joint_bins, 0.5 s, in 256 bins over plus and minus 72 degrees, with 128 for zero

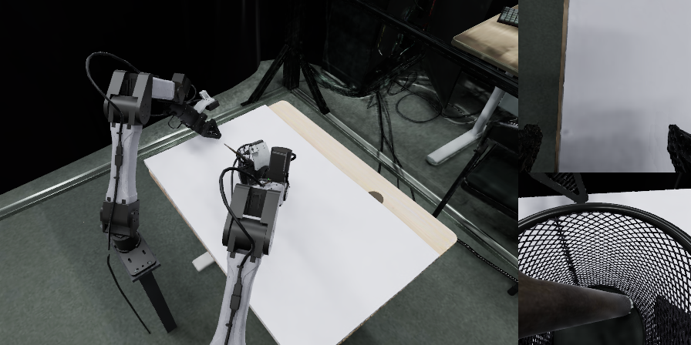R joints 39 142 97 12 -37 -21, 423 236 68, 16 88 -44, 98 -17 0, 84. L joints 42 131 91 -34 36 31, 424 470 39, 55 -30 -78, -2 -94 35, 94. Camera -49 -412 953, 40 52 -75, 79 -61 0

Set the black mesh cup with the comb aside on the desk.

119 116 118 129 134 133 215 127 126 124 130 128 127 255
